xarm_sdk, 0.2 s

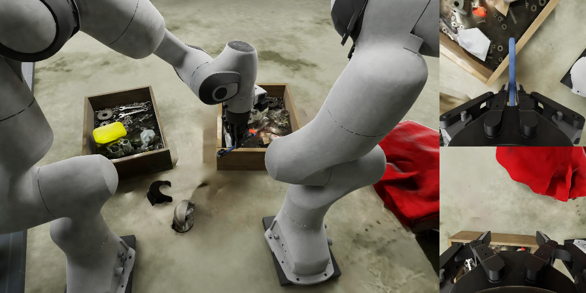R 371 -578 322, 0 0 -100, -100 8 0, 85. L 255 -146 189, 2 0 -100, -86 -51 -1, 11. Camera -356 -4 794, 70 -10 -71, -14 -99 0
right.set_servo_cartesian([370.7, -578.3, 321.9, -179.8, 0.1, -94.8])
right.set_gripper_position(850)
left.set_servo_cartesian([255.1, -146.5, 188.6, -179.3, -0.7, -59.6])
left.set_gripper_position(110)

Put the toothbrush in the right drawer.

right.set_servo_cartesian([370.6, -578.0, 322.0, -179.8, 0.0, -94.8])
left.set_servo_cartesian([290.9, -176.9, 192.1, -179.9, -0.1, -57.7])
left.set_gripper_position(2)
